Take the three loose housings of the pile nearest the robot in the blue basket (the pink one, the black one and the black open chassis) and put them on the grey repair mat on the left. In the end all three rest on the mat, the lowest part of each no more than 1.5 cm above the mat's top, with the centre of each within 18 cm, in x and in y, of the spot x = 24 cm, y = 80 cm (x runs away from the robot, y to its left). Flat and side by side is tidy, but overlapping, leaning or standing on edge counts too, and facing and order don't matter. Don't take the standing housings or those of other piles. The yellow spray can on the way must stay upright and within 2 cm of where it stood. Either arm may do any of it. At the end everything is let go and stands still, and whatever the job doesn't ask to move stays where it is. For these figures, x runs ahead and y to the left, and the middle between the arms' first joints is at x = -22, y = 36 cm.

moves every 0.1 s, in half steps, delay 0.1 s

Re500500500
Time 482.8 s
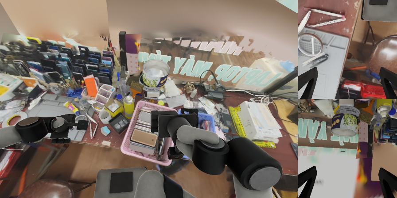C556 R526592298495561579400503491089e572611217 L416663298497600503511503401089e368575238

R494504504498498502500e502498504
R489506507494496506500e503494508
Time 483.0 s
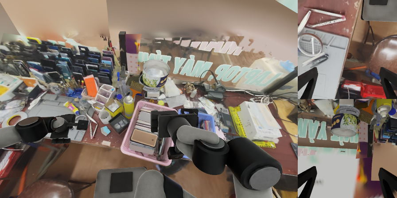C556 R526592298494562579400503491089e572611217 L416663298497600503511503401089e368575238

R485506509491494509500e505492512
R479504513489492511500e507488517
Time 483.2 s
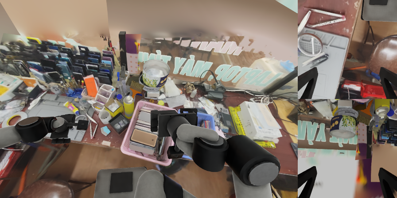C556 R525593299491564576401500489089e573611218 L416663298497600503511503401089e368575238

R475506514487490513500e508484523
R471508516485490515500e508482525
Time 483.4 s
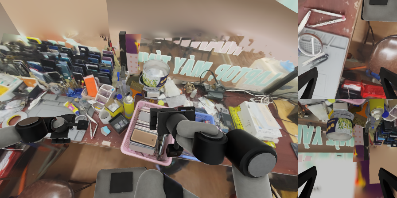C556 R523594301486567573401495486089e573610220 L416663298497600503511503401089e368575238

R467510518483490517500e508480527
R465510520481490519500e510478531
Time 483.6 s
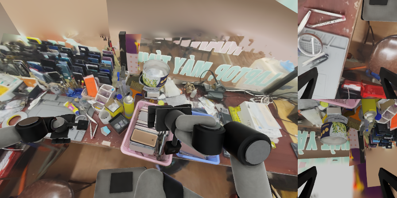C556 R519595303479570568402488483089e574608223 L416663298497600503511503401089e368575238

R464512522477490520500e510474533
R464512524475492520500e510470535
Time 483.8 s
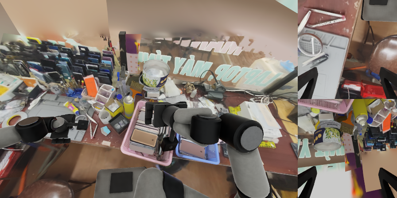C556 R516597305472574561404479481089e575606226 L416663298497600503511503401089e368575238

R462516523473492520500e510468535
R462518521473494520500e508466535
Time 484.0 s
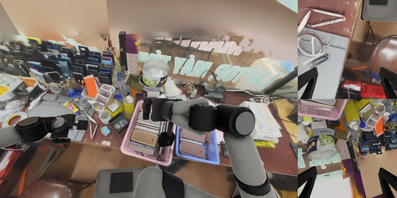C556 R512599307464577552407470481089e576603229 L416663298497600503511503401089e368575238

R464520522471498520500e506466534
R466524524467500518500e505462536
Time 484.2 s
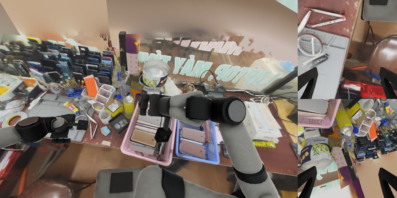C556 R509602309458580543409461484089e577600232 L416663298497600503511503401089e368575238

R470528524465502518500e503458536
R474528524465504518500e502456532
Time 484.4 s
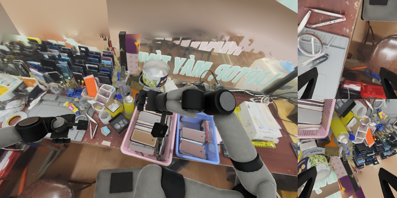C556 R506605312453582533412453491089e577596236 L416663298497600503511503401089e368575238

R476534524465508516500e502456530
R484538525463512513500e500454528
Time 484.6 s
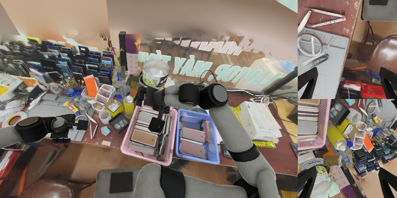C556 R503609314448582522416446500089e577592239 L416663298497600503511503401089e368575238

R492542526465516512500e498452526
R500548524463520509500e496454522
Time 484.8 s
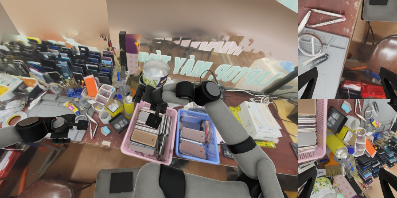C556 R503613317445582515419443511089e577588241 L416663298497600503511503401089e368575238

R507560519461522507500e497454520
R517568515462526505500e497452516
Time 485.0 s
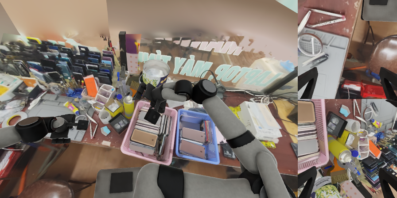C556 R503621318442581506422443527089e577584243 L416663298497600503511503401089e368575238

R527552518470530500500e493450512
R533538520474532498500e491446507
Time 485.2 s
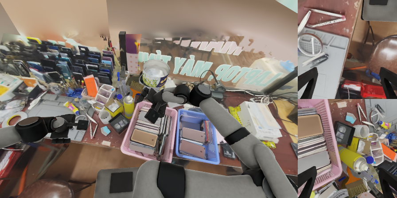C556 R506629318443582500426448542089e576580244 L416663298497600503511503401089e368575238

R547544519474536498500e490446505
R559556514472542496500e488442503
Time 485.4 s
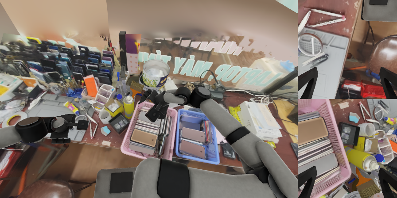C556 R510633319443582499430453554089e575576244 L416663298497600503511503401089e368575238

R572564503472546492500e488436499
R586564496475548488500e490434497
